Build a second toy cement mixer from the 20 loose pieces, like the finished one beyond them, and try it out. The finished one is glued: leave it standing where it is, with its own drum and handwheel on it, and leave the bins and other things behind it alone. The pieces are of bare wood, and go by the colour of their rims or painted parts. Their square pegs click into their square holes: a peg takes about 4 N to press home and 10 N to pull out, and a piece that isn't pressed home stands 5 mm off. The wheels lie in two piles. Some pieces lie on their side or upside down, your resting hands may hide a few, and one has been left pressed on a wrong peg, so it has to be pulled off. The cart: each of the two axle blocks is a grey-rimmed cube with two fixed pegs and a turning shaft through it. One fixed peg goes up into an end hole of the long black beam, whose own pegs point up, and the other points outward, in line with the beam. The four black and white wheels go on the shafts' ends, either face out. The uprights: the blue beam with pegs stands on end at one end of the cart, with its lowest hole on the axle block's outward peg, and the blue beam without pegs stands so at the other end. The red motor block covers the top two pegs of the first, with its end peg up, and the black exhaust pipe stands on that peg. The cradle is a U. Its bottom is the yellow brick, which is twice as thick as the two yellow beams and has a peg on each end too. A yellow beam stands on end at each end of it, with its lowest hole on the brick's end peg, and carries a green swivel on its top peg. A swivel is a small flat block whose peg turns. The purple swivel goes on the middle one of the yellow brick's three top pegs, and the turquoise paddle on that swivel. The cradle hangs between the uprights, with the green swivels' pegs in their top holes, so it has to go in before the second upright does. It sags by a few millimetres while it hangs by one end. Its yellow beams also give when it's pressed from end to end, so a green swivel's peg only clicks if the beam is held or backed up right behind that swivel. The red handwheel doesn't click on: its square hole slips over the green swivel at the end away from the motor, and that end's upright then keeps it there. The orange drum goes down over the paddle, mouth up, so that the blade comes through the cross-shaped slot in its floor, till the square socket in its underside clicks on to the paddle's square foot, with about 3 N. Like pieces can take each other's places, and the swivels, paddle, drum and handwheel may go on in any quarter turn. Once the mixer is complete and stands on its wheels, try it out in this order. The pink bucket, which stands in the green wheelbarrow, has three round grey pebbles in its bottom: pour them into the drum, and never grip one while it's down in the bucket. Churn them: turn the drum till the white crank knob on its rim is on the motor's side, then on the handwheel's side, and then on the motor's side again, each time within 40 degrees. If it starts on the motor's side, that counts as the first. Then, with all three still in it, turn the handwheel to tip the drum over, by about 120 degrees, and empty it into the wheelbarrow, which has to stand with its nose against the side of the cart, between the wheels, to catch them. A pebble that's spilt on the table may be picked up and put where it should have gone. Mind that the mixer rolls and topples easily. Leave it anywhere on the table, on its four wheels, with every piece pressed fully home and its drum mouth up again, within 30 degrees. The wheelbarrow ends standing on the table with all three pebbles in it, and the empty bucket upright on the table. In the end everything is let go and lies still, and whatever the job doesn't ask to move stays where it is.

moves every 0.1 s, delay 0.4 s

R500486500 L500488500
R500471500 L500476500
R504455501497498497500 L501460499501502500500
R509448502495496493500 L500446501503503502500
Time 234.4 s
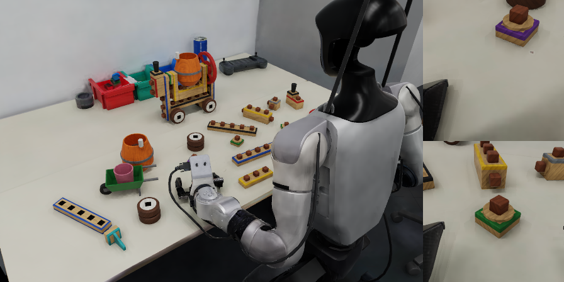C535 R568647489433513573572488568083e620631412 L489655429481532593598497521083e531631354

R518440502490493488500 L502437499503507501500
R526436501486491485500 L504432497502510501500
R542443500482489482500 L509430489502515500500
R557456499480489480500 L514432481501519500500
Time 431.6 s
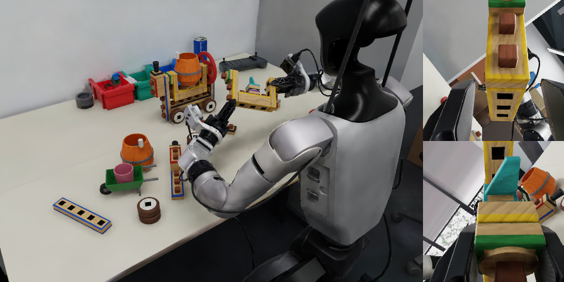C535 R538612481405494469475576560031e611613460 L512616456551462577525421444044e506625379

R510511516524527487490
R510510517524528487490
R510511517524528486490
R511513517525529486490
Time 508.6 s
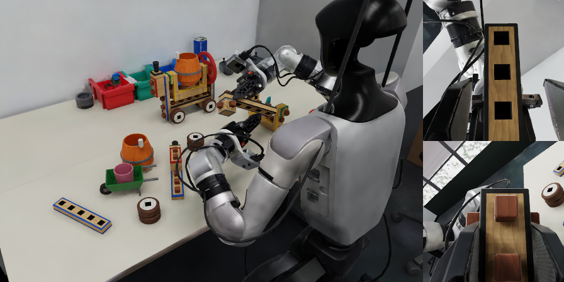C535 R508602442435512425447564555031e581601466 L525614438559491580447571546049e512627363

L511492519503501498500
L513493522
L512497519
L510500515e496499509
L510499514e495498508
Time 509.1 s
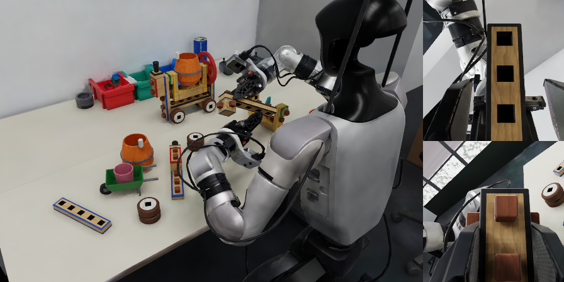C535 R508602442435512425447564555031e581601466 L526613440560490580448571548049e512627364

L507500509
L504499504
L501500501
hold
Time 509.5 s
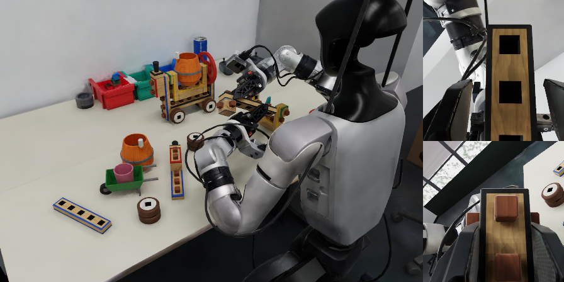C535 R508602442435512425447564555031e581601466 L531611447560489579449571549049e512629370

hold
L500499501500500500460
L500499501500500500460
L500499501500500500465
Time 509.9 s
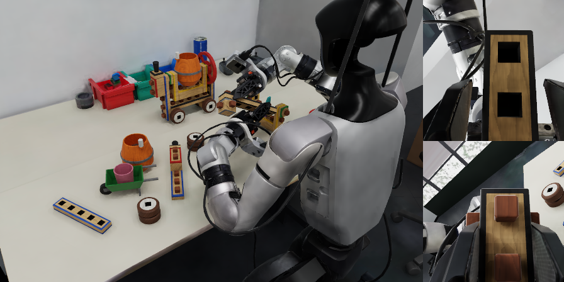C535 R508602442435512425447564555031e581601466 L532611448560489579449571549049e511629371

L500500501500500500470
L500500501500500500470
L500500500500500500470
hold
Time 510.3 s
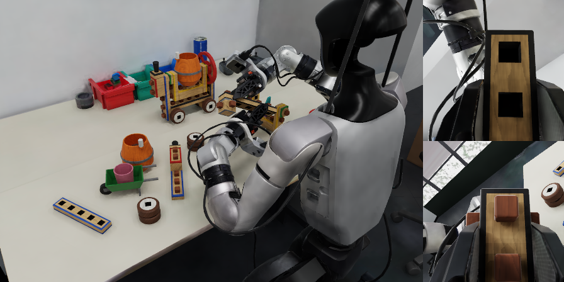C535 R508602442435512425447564555031e581601466 L532611448560488579449571549031e511629371

hold
hold
hold
R500500500500499500515
R500500500500499500515
R499501500500500500513
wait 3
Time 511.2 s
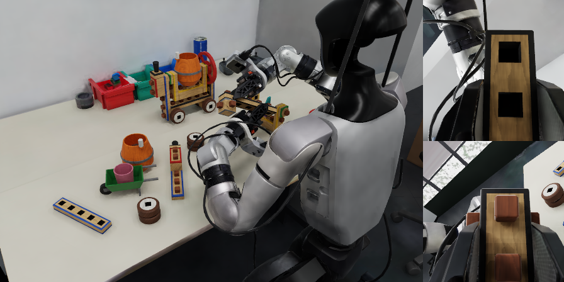C535 R508602442436511424446564555043e581601466 L532611448560489579449571548031e511629371

hold
hold
hold
hold
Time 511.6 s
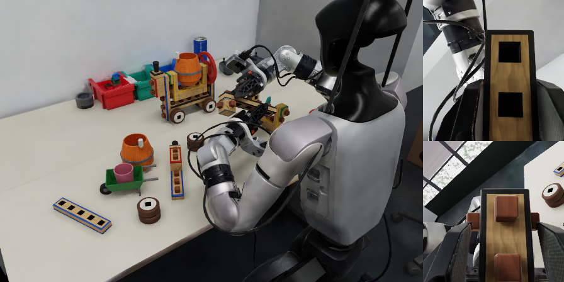C535 R508602442435511424447564555044e581601466 L532611448560489579449571548031e511629371

hold
R508498510
R515497519
R532501528504501499500
R543508531508503497500
R557516529513506495500
R563519524516507495500
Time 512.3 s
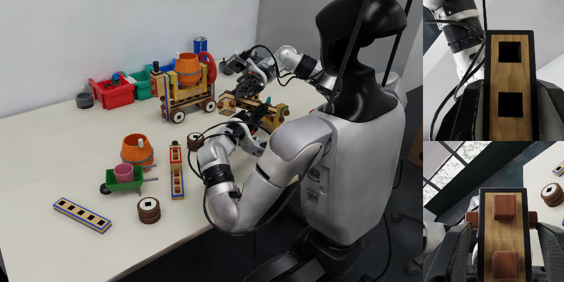C535 R509602444435511425447564555044e582601466 L532611448560489579449571549031e511629371

R566519522519507496500
R565516521520506497500
R564516523521507497500
R564516524521507497500
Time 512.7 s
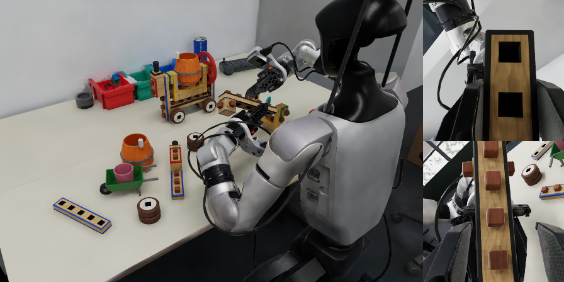C535 R528608457430525433456559568044e600598467 L532611448560489579449571549031e511629371

R563515525521507497500
R562513527522507498500
R560512528524506499500
R553506531526505502500e525508470
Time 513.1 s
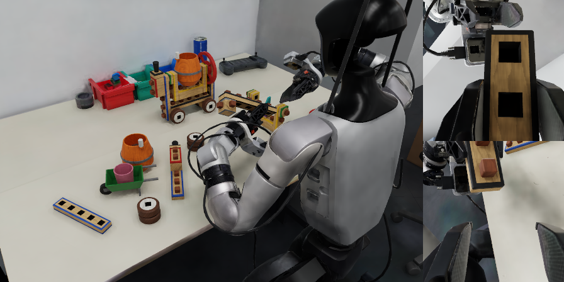C535 R550615464427541446467548581044e620593462 L532611448560489579449571549031e511629371

R551506538530505503500
R558518539528507496500
R562533531521508492521
R562539526518508492521
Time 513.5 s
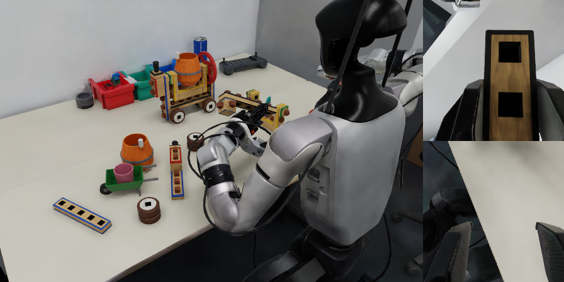C535 R575626471426556462480536591044e634584449 L532611448560489579449571549031e511629371

R553537520514506493519
R546534514510505493508e500510498
R529522506505502494500e499502501
R517512500501501495500
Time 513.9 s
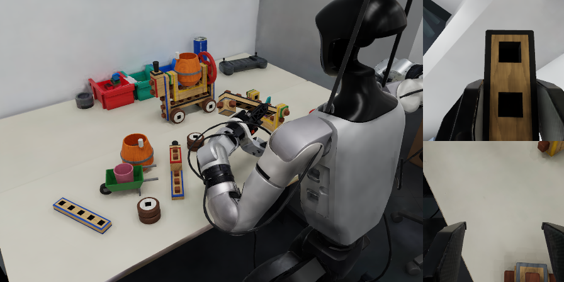C535 R593631483423563488489506599058e640593441 L532611448560489579449571549031e511629371

R507504499
R506503499499501497500
R505502499
R505502499
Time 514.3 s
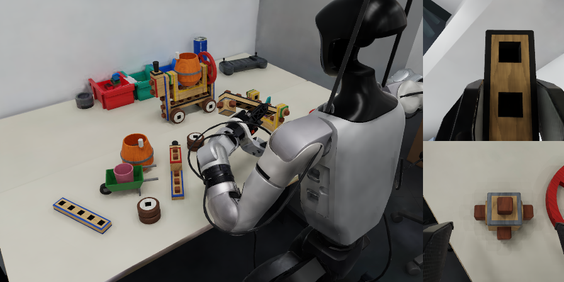C535 R606640487426567500494493600071e640598439 L532611448560489579449571549031e511629371

R505502499
R505502500
R505501500
R506502499
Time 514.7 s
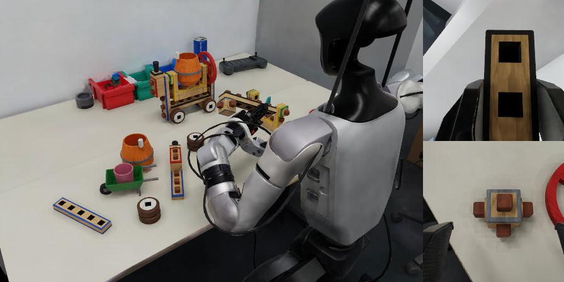C535 R606640487426568500494494600071e640598439 L532611448560489579449571549031e511629371

R506502499
R506502499
R506502499
R506502499
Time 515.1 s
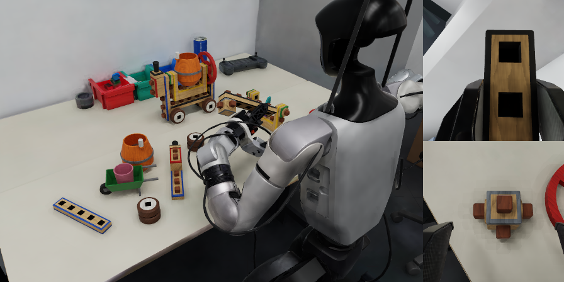C535 R605640487426567500494493600071e640598439 L532611448560489579449571549031e511629371

R506502499
R505502499
R505502499
R504501499
R504501499
R504501500
R503501501
R503501500
R503501499
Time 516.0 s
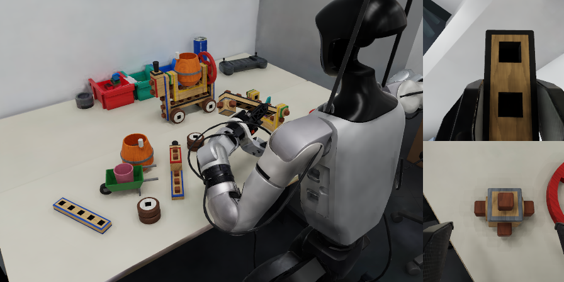C535 R606641487427568500494494600071e640598439 L532611448560489579449571549031e511629371

R504501499
R503501500
R503501500
R503501500
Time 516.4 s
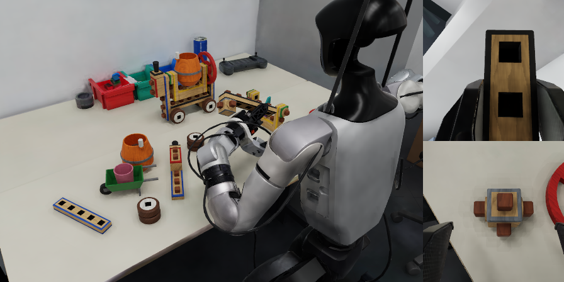C535 R606641487427568500494494600071e640598439 L532611448560489579449571549031e511629371

R498509501
R493517502
R491525501
R492529498498501498500
R493526497498501497500
R494523497498500497500
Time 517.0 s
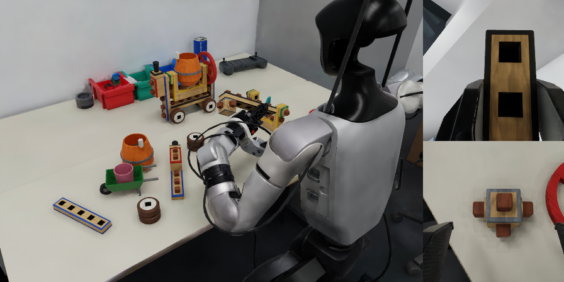C535 R605641488427568500494493600071e640598439 L532611448560489579449571549031e511629371

R495519497499500497500
R494518497
R499513497
R500507497
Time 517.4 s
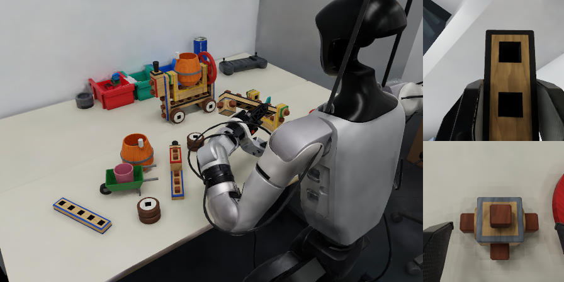C535 R600649488427568501494493600071e638603441 L532611448560489579449571549031e511629371

R503504498
R503503498
R503503498
R503503498
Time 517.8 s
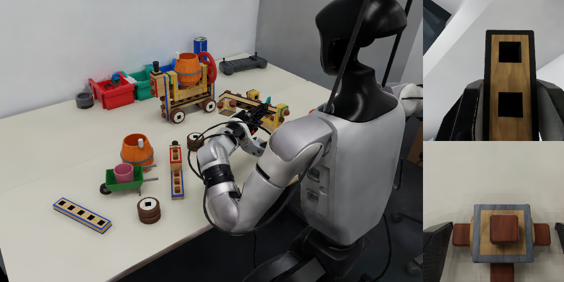C535 R598653488427568501494493600071e637605441 L532611448560489579449571549031e511629371

R503503498
R503503498
R503503498
R503502498
R502502499
R502501499
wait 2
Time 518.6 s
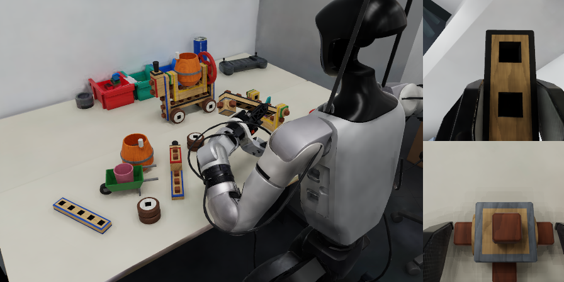C535 R598654488427569500494493600071e637605441 L532611448560489579449571549031e511629371

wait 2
R501500500500500500460
R500500500500500500460
R500500500500500500460
R500500500500500500460
R500500500500500500460
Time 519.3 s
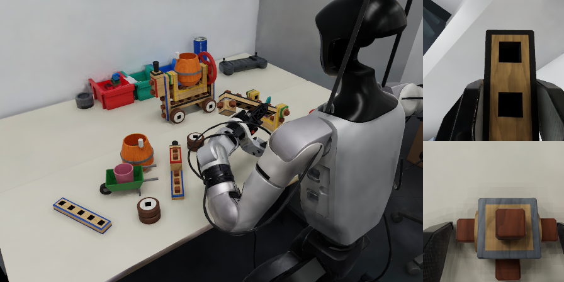C535 R598654488428569500494494600065e637605441 L532611448560489579449571549031e511629371

R500500500500500500460
hold
hold
hold
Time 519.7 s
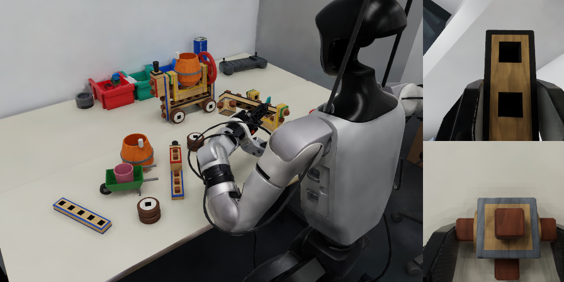C535 R598654488428569500494494600057e637604441 L532611448560489579449571549031e511629371

hold
R499487499499500500490 L507499503500502502490
R497474498 L515498505500505503490
R480468487493496503490 L515499504499505503490
R462468479488494507490 L510501502499503502490
R449472467482491509490 L504502500
R445474459478490509490 L502500500e495495498
R443475455476489509490 Le494495497
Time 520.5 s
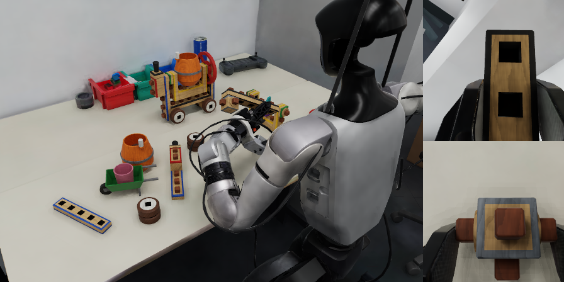C535 R598649486429570497493497600057e638601441 L535610449563490577449570551031e510629373

R444477452474489508490
R445478452474489508490 L501498501
R446479451474489507490
R447481451473488506490
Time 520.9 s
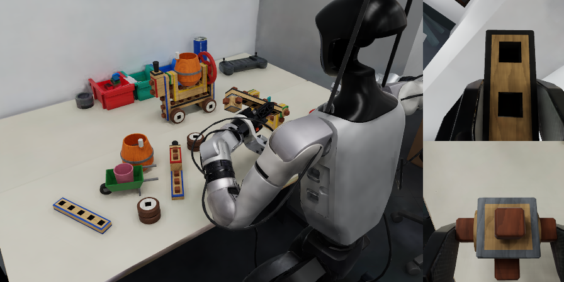C535 R582641476424562478483514598057e638598444 L536611449564491577449569551031e510628373

R449482450473488505490
R450482451473488505490
R451482452474488505490 Le495495498
R458483461478489504490 Le494495497
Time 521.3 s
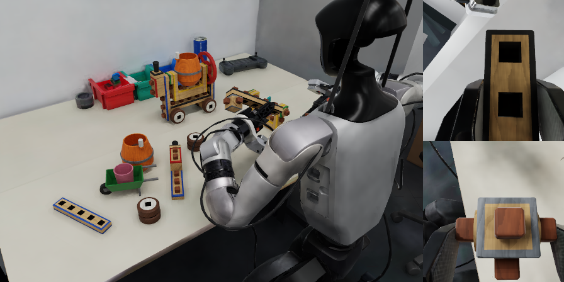C535 R561632462423543453467536587057e631601451 L536611449564491576449569551031e509628373

R466485470483491503490
R481487488490495501490
R492486501494497500490
R498490506
